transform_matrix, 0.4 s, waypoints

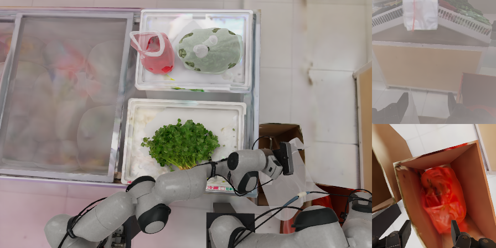R 65 -855 16, 0 1 -100, -40 -92 -1, 62. L 338 -605 152, 6 -88 -47, -100 -7 0, 63. Camera 288 -206 1403, 16 8 -98, 1 -100 -8
right matrix: 0.919 -0.395 0.000 0.065 -0.395 -0.919 0.006 -0.855 -0.003 -0.005 -1.000 0.016; gripper: 0.062
left matrix: 0.031 -0.998 0.062 0.338 -0.471 -0.070 -0.880 -0.605 0.882 -0.002 -0.472 0.152; gripper: 0.063

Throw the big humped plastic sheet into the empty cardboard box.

right matrix: 0.919 -0.394 0.000 0.065 -0.394 -0.919 0.007 -0.855 -0.003 -0.007 -1.000 0.016; gripper: 0.063
left matrix: 0.028 -0.998 0.064 0.341 -0.462 -0.070 -0.884 -0.600 0.886 -0.004 -0.463 0.155; gripper: 0.089
